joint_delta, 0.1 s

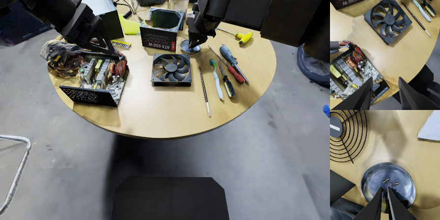R joints -79 14 96 -49 -108 -21 58, 740 -78 21, 16 26 -95, 17 -96 -24, 9. L joints 77 -56 -73 114 97 13 -69, 522 169 178, 17 -45 -88, -68 -69 23, 39. Torso joints 120. Base. Camera 219 25 407, 50 0 -87, 0 -100 0

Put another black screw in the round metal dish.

R499500499500500500500491 L500500500500500500500501 B500500500
